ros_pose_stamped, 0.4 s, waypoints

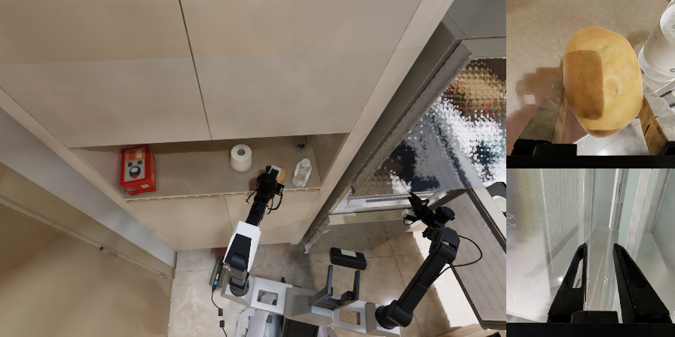R 560 -447 131, 88 43 -20, 18 10 98, 24. L 418 244 328, 84 -24 -50, -27 -96 0, 60. Camera -123 249 1311, 50 10 -86, 19 -98 0
right_pose: {position: {x: 0.5602, y: -0.4469, z: 0.1305}, orientation: {x: 0.408, y: 0.659, z: 0.534, w: 0.338}}
right_gripper: {position: 0.0238}
left_pose: {position: {x: 0.4185, y: 0.2444, z: 0.3281}, orientation: {x: 0.856, y: -0.120, z: 0.497, w: 0.070}}
left_gripper: {position: 0.0598}

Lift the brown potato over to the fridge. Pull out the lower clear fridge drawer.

right_pose: {position: {x: 0.4939, y: -0.4659, z: 0.1295}, orientation: {x: 0.410, y: 0.661, z: 0.532, w: 0.334}}
right_gripper: {position: 0.0000}
left_pose: {position: {x: 0.4112, y: 0.2469, z: 0.3516}, orientation: {x: 0.854, y: -0.118, z: 0.502, w: 0.071}}
left_gripper: {position: 0.0191}
